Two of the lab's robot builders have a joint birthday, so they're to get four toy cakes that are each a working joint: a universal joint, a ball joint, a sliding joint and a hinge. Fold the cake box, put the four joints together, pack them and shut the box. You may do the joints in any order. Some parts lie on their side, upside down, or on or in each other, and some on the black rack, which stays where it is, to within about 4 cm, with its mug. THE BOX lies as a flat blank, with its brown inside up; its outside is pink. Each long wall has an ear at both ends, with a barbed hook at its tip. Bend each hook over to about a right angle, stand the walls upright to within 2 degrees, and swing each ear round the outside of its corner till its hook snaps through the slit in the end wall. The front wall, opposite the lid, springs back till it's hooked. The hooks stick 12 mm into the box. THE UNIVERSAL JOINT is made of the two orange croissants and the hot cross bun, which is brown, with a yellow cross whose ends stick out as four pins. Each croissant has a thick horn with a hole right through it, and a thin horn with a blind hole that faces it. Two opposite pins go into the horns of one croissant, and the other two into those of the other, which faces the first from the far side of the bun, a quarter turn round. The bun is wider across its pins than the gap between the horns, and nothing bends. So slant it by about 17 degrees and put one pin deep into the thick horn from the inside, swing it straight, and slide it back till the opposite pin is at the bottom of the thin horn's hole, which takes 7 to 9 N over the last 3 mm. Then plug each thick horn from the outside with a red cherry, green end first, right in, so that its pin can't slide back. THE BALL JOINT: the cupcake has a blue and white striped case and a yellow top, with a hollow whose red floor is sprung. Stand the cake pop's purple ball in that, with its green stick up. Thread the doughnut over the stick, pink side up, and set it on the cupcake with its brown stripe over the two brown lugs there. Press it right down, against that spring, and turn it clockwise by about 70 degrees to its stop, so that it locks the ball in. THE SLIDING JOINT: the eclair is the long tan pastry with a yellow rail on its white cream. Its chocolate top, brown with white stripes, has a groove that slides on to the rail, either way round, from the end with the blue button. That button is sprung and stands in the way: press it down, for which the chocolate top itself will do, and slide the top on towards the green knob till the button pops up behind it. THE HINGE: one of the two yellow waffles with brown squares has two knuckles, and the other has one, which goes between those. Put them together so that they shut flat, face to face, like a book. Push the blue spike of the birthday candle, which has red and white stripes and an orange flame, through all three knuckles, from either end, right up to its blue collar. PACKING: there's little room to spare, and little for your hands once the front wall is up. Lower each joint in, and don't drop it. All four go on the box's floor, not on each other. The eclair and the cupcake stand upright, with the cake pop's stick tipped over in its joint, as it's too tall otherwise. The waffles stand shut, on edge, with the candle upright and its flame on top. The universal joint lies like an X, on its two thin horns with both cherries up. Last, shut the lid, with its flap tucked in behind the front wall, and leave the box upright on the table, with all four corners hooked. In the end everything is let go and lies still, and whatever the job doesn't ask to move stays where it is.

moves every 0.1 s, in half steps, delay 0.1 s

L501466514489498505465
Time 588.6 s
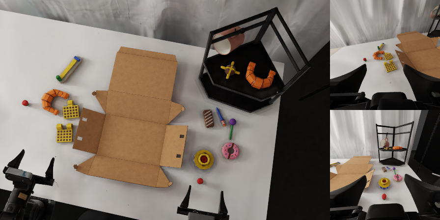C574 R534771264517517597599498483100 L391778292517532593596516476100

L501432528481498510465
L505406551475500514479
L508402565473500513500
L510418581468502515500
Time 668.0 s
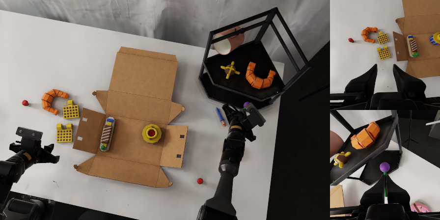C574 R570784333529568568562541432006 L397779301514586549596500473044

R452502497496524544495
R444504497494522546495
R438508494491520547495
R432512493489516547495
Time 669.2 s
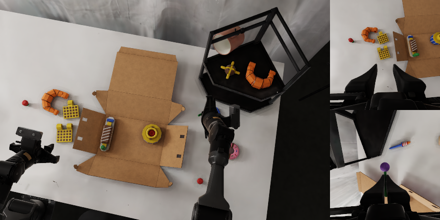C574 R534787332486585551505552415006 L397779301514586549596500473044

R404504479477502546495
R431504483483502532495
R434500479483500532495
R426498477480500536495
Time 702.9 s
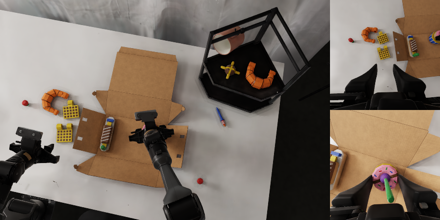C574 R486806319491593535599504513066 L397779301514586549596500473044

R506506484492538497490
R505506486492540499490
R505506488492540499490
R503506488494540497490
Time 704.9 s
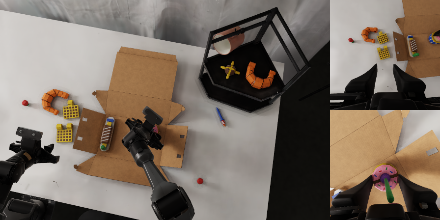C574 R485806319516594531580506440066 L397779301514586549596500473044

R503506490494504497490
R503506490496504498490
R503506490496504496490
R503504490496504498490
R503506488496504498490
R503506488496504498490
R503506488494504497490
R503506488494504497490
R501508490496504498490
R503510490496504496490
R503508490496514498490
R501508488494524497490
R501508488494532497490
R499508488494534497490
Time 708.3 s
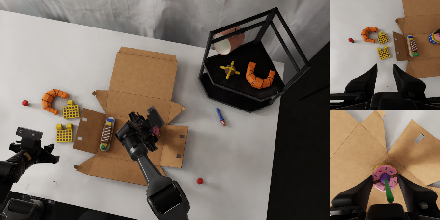C574 R486806319526594523554505416066 L397779301514586549596500473044

R497504488
R497500488
R497500488496504500516
R497500488496502500516
R497500488496502500514
R504494496
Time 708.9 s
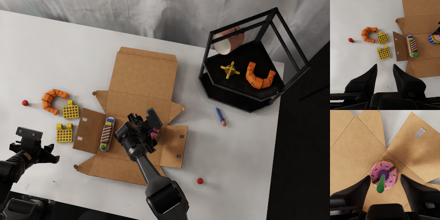C574 R484808317524595520553504416081 L397779301514586549596500473044

R510488503
R512486505
R512486505
R504458498
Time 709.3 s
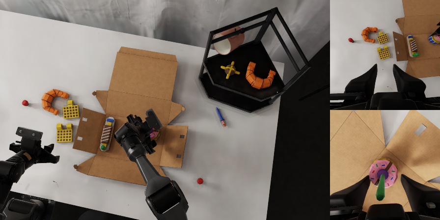C574 R484808316524595519553504416081 L397779301514586549596500473044

R497430492
R496424496506490499500
R498426502510478501500
R505446511512464499500
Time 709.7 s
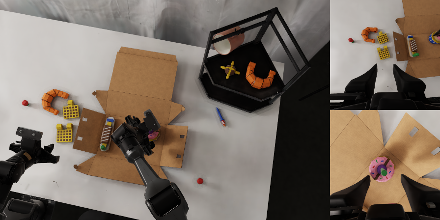C574 R482802314524595520556503417081 L397779301514586549596500473044

R513464513512456497500
R512474517512450497500
R514476521515448495500
R516474522515448493506
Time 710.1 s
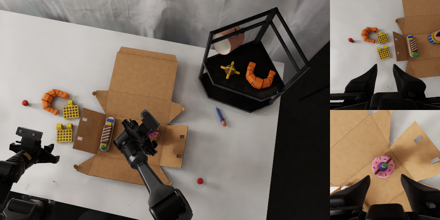C574 R482801313518595526574504433081 L397779301514586549596500473044

R518472522517448494506
R518470520517448492500
R518470518519448492500
R516470518519450490500
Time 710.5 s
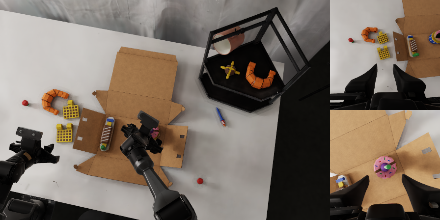C574 R483801313511593534590505456086 L397779301514586549596500473044

R515470515519450490500
R513470513519450490500
R513470511521448490500
R511470509521448490500
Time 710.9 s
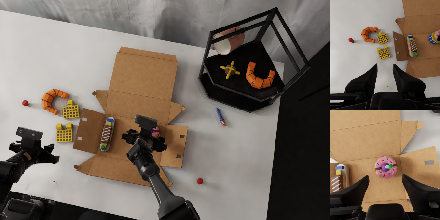C574 R484801313504591541598504482086 L397779301514586549596500473044

R511470507521450488500
R509470511519464492500
R509470515515480495500
R508470517512492497500
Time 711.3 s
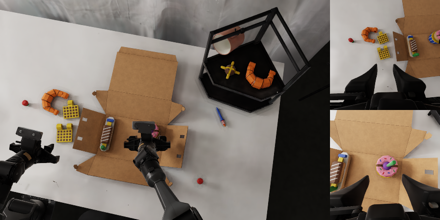C574 R485801311498589546600501502086 L397779301514586549596500473044

R508472517510496497500
R508472517510496499500
R508472517510496499500
R507474515508496499500
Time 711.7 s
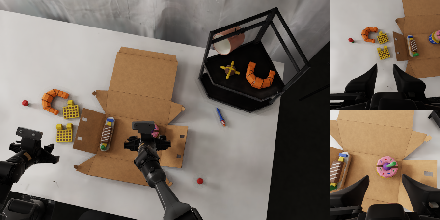C574 R485800312498588547600501503086 L397779301514586549596500473044

R509474515508498499500
R509474515508498499500
R509472515508498499500
R509472515508498499500
R509474515508498499500
R509474515508498499500
R509474515508498499500
R509474515508498499500
R509472515508498499500
R507476513508498499500
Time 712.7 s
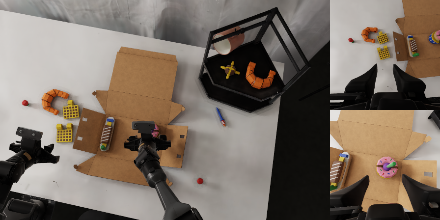C574 R485800312498588548600501503086 L397779301514586549596500473044

R505482511506498499500
R503486510
R501488508
R501488508
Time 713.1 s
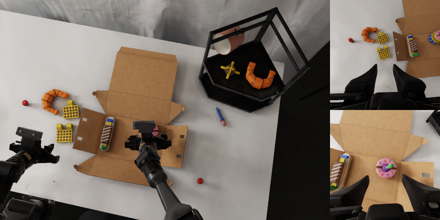C574 R486799313498587549600500504086 L397779301514586549596500473044

R501488508
R501488508
R501488508
R501488508
R501488508
R501488508
R501488506
R501488506
R499490506
R501490506
R501490506
R501492506
R501490506
R501490506
R501490506
R501490506
R501490506
R499492506
R500494504
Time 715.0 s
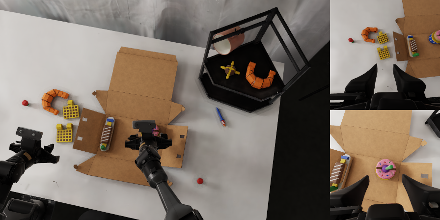C574 R486798313498587550600500504086 L397779301514586549596500473044

hold
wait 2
R503512514498494500500
R504522524496492502500
R503530528494490501500
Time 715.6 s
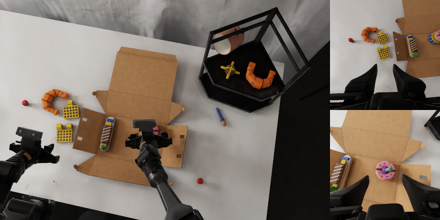C574 R487797316497586550600499507086 L397779301514586549596500473044

R498530518494492503500
R495530512496496502500
R493528509
R493528509
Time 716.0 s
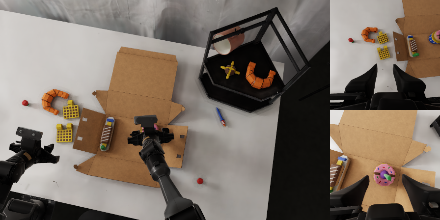C574 R487801318495588548599500510086 L397779301514586549596500473044

R495522508
R495520508
R497522510
R497524510
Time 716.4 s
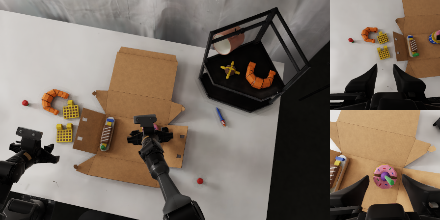C574 R486803319495588548599500511086 L397779301514586549596500473044

R497524510
R497518506
R498514504
R498510502
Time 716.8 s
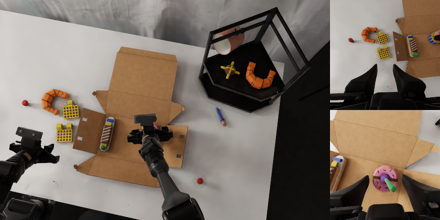C574 R486805320495588548599500511086 L397779301514586549596500473044

R498510502
R498510502
R498512502
R498512500
R498512500
R498510500
R498512500
R498512500
R498512500
R498510500
R498512500
R498510500
R498508500
R498506500
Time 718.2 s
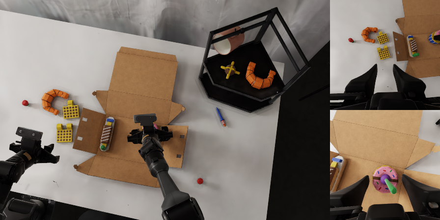C574 R486805320495588548599500510086 L397779301514586549596500473044

R500508500
R500506500
R498504500
R500504500
R500504500
R500504500
R500504500
R500504500
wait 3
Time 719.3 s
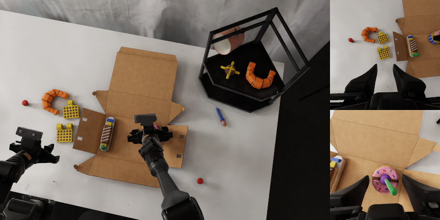C574 R486806320495588547599500510086 L397779301514586549596500473044

hold
hold
R498500500500500502460
R498500500500500502460
R500500500498500500460
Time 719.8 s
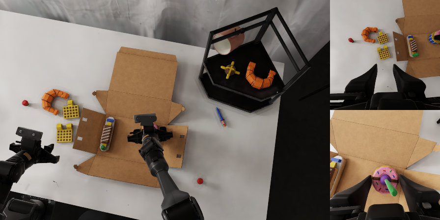C574 R486806320495588548600501510065 L397779301514586549596500473044

R500500498498500500460
R500500498500500500460
R502502496498498500460
R502502496
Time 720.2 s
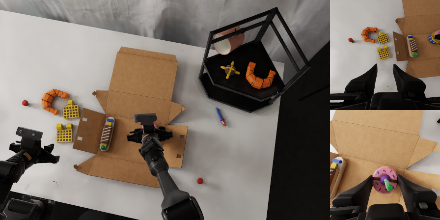C574 R486806321494588548600502509065 L397779301514586549596500473044

hold
hold
hold
hold
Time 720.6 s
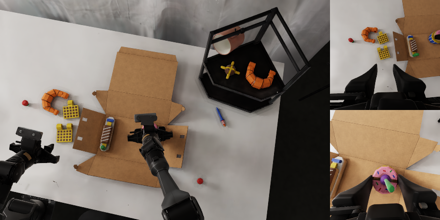C574 R486806321494588547600502510065 L397779301514586549596500473044

R500506498
R500510498
R500508498500512498490
R500508498500524500490
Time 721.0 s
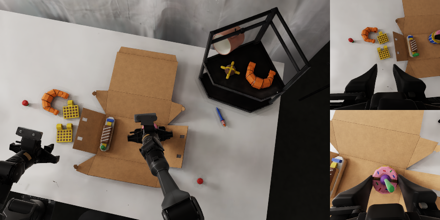C574 R486806321494588548600502509065 L397779301514586549596500473044

R502508496498534500490
R502508496496536498490
R505508494496536498490
R505508492496536498490
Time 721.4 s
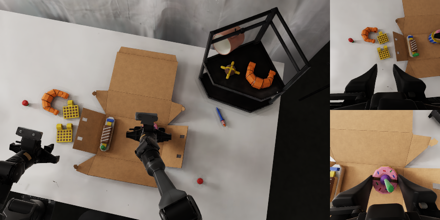C574 R486806321502588548600503490065 L397779301514586549596500473044

R505508492496538496490
R505508492496538496490
R505508492496538496490
R505508490496538498490
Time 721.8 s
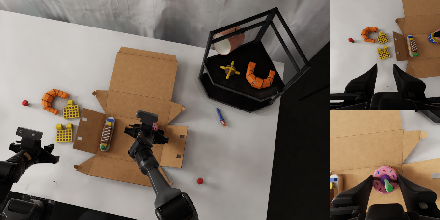C574 R486806322512588547596502471065 L397779301514586549596500473044

R505508490496538498490
R505508490496538496490
R505508490496526496490
R505508490496514496490
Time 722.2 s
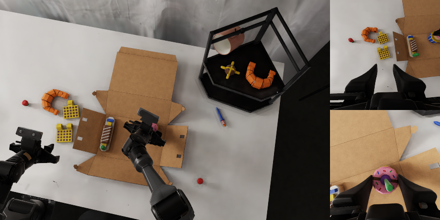C574 R486806322520588543588503453065 L397779301514586549596500473044

R503508490498506496490
R503508490498504496490
R503508490496504496490
R503508490496502496490
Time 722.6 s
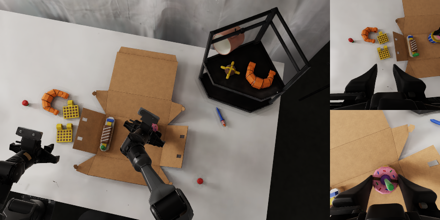C574 R486806322521588543587503452065 L397779301514586549596500473044

R503508490496502496490
R503508490496502496490
R503508490496502496490
R503508490496502496490
R503508490496502496490
R503508490496502496490
R503508492
R503506494
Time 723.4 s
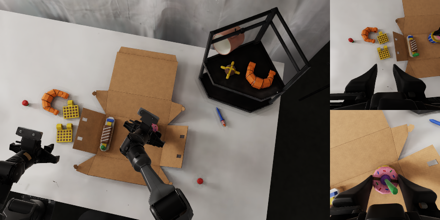C574 R486806321522588543587502451065 L397779301514586549596500473044

R503506494
R503506494
R503506494
R503506494
R503506494
R502506496
R502506496
R502504496
R502504496
R502506496
R502508496
R502508496
R502508496498510498490
R502508496498520500490
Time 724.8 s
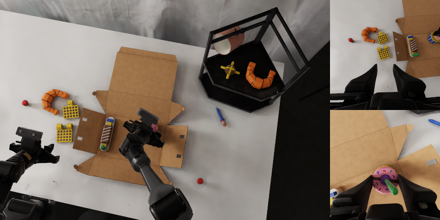C574 R486806321523588542587502450065 L397779301514586549596500473044

R502508496498528500490
R503508494498530500490
R503508494498532502490
R503508494498532502490
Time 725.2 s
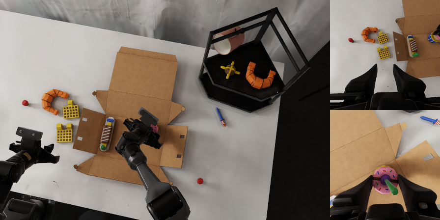C574 R486806321530587539578501438065 L397779301514586549596500473044

R503508494498534502490
R501508494498534504490
R501508494498524504490
R498508496498514504490
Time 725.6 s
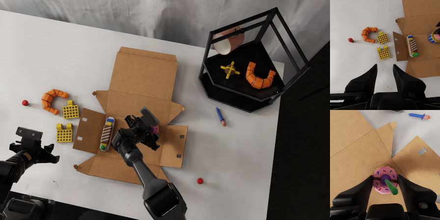C574 R487806321536587533567500426065 L397779301514586549596500473044

R496508496498506504490
R496508496
R496508498
R496508498
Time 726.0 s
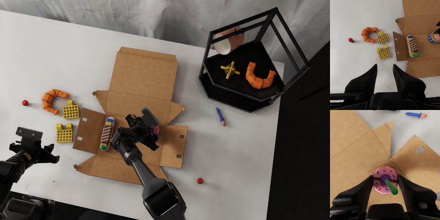C574 R487806321537587533566500425065 L397779301514586549596500473044

R496508498
R496508496
R494508495
R496506498
R496506498
R496506498
R496506498
R496506498
R496506498
R496506498
R496506498
R496506500
R498506498
R498502500
R500498500
R500500500500500500533
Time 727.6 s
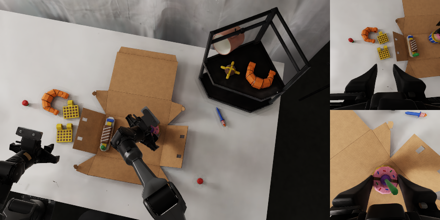C574 R487806321536587532565501424065 L397779301514586549596500473044

R500500500500500500533
R500500502500500500526
R501488506502498498507
R503480510504496498500
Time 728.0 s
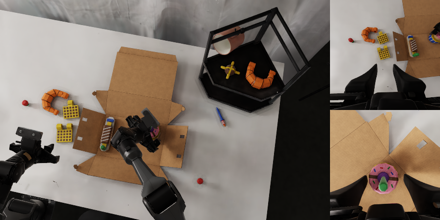C574 R487809319536589528564499423096 L397779301514586549596500473044

R503478510506496499500
R503476512506496499500
R503478512506496499500
R505476513506496499500
R503476512506496499500
R503478512506496499500
R505476513506496499500
R505476513506496499500
R505476513506496499500
R503476512506496499500
R503476512506496499500
R503478510506496499500
R503478510506496499500
R503478510506496499500
R503478512506496499500
R503466510508492497500
R503458510508486497500
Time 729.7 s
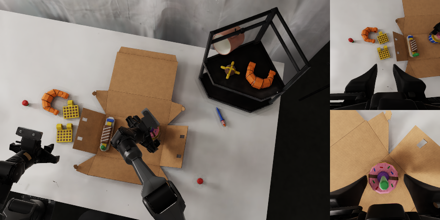C574 R487809319536589529564499423096 L397779301514586549596500473044

R503450508508482497500
R501450508506480497500
R499462508508470497500
R497476508510458497500
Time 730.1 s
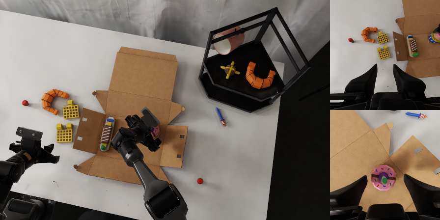C574 R487803319534588533570499428096 L397779301514586549596500473044

R495486510513450495500
R493488511515448495500
R493486513515448495500
R493484513514448497500
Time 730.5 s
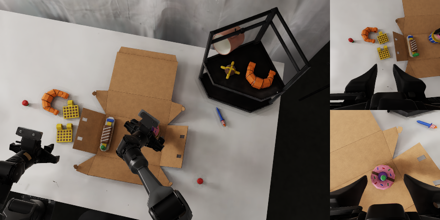C574 R487803319526586544586501448096 L397779301514586549596500473044

R493484511514448497500
R495484512515450495500
R497486512515450495500
R497486512515450495500
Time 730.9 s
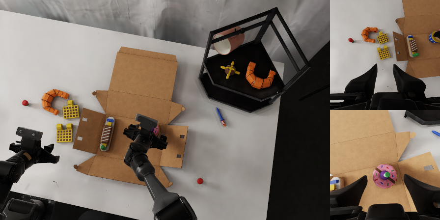C574 R486803319514583553596502472096 L397779301514586549596500473044

R497486512515450495500
R495484510515450495500
R493484509514448497500
R493484509514448497500
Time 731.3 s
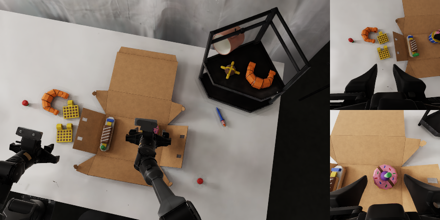C574 R486804319500581559600501498096 L397779301514586549596500473044

R493484507514448497500
R493486505515448495500
R493484505512464497500
R493484505508480501500
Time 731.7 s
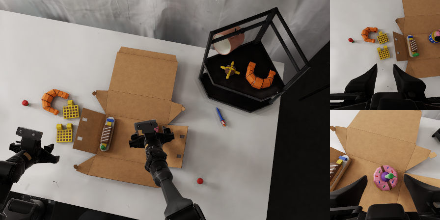C574 R486804320486578561597498524096 L397779301514586549596500473044

R495484506506492503500
R497484506506496503500
R497482506506498503500
R497482506506498503500
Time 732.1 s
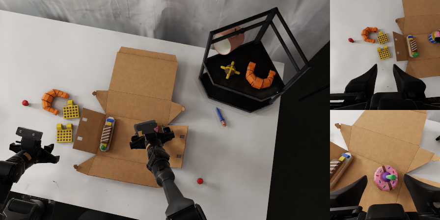C574 R486804320485578561597499526096 L397779301514586549596500473044

R497484506506496503500
R497484506506496503500
R497484506506496503500
R497484506506498503500
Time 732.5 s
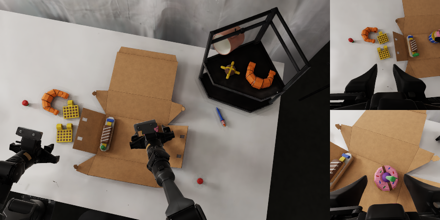C574 R486804320485578561597499526096 L397779301514586549596500473044

R497484506
R500488504
R498490504
R498490504
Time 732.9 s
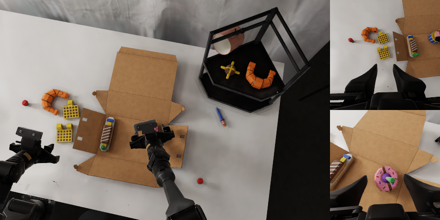C574 R486803320484577562596499526096 L397779301514586549596500473044

R498490504
R498490504
R498490504
R500492502
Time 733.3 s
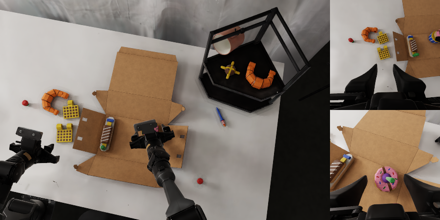C574 R486802320484577562596499526096 L397779301514586549596500473044

R500494502
hold
hold
hold
